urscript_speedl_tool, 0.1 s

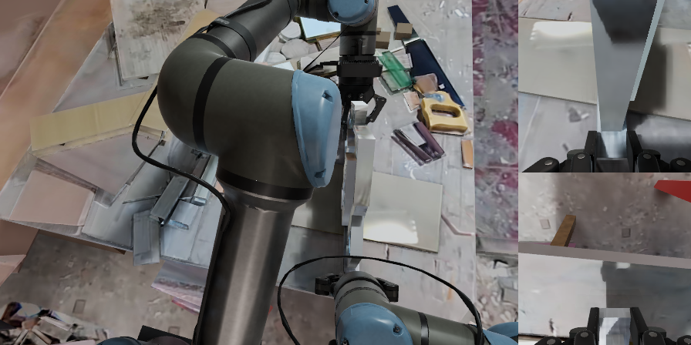R 84 713 160, 5 91 42, -99 0 12, 29. L 124 711 485, -9 71 -70, -99 0 12, 28. Camera 758, -11 87 49, 99 13 0

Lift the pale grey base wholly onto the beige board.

speedl(in_tool([-0.060, -0.029, 0.024, -0.17, 0.00, -0.33]), a=5) # right
rq_move(201) # right
speedl(in_tool([-0.045, 0.096, -0.043, 0.26, 0.00, -0.26]), a=5) # left
rq_move(201) # left
